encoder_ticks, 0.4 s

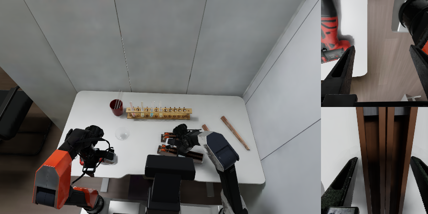R joints 34 121 -67 22 8 -43, 283 -83 30, 3 21 -98, 99 -17 0, 64. L joints -7 81 -59 73 0 78, 124 313 183, -15 2 -99, -98 -12 15, 70. Camera -92 4 1042, 56 3 -83, 8 -100 1
2430,3419,1281,2301,2138,1557,64,1967,2965,1376,2879,2050,2931,70

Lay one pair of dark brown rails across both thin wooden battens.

2430,3419,1281,2301,2139,1551,9,1967,2965,1376,2879,2049,2931,70
